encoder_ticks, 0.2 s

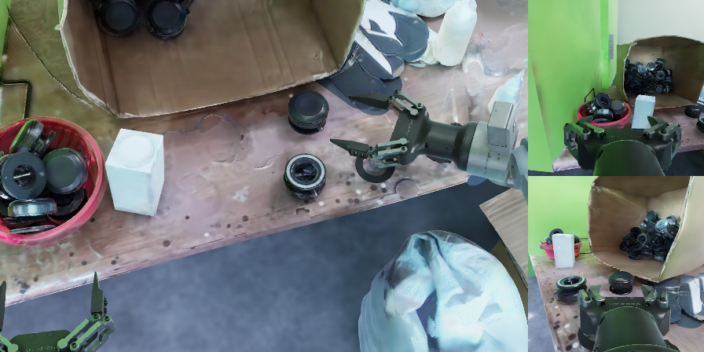R joints -37 62 18 49 22 14 -61, 617 -206 37, 57 80 -21, 81 -58 0, 79. L joints 97 -82 -35 -128 -9 14 6, 425 215 154, 96 -12 -24, -12 -99 1, 103. Camera 99 39 953, 44 -11 -89, -23 -97 0
1630,2752,2252,2611,2296,2204,1353,79,3155,1116,1647,587,1941,2208,2116,103

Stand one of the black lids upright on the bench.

1632,2754,2250,2609,2295,2206,1354,78,3155,1116,1647,587,1941,2208,2116,103
